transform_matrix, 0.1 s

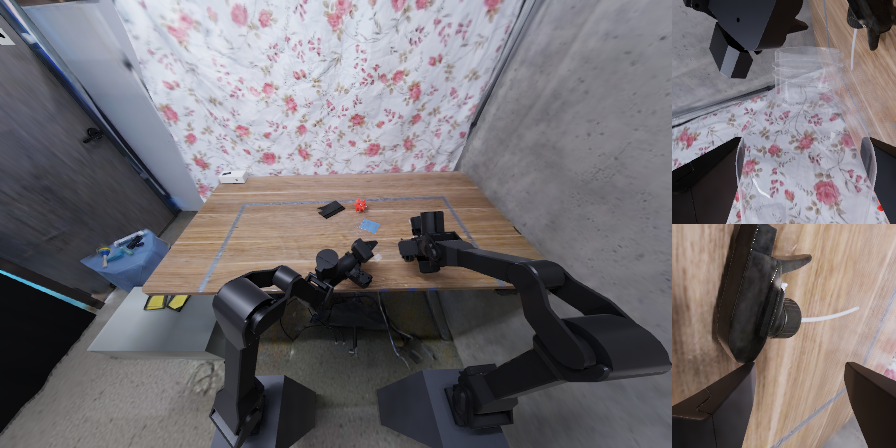R 431 -273 79, 69 -22 -69, 72 14 68, 45. L 377 -79 127, 61 -79 0, 26 20 -95, 55. Camera 8 37 621, 70 -1 -72, -3 -100 -2
right matrix: 0.056 0.720 0.691 0.431 0.965 0.138 -0.222 -0.273 -0.256 0.680 -0.688 0.079; gripper: 0.045
left matrix: -0.752 0.257 0.607 0.377 -0.574 0.198 -0.795 -0.079 -0.324 -0.946 -0.002 0.127; gripper: 0.055

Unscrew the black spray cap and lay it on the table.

right matrix: -0.078 0.748 0.659 0.433 0.933 0.287 -0.216 -0.275 -0.350 0.598 -0.721 0.079; gripper: 0.046
left matrix: -0.558 0.558 0.614 0.377 -0.436 0.432 -0.789 -0.079 -0.706 -0.708 0.002 0.127; gripper: 0.015
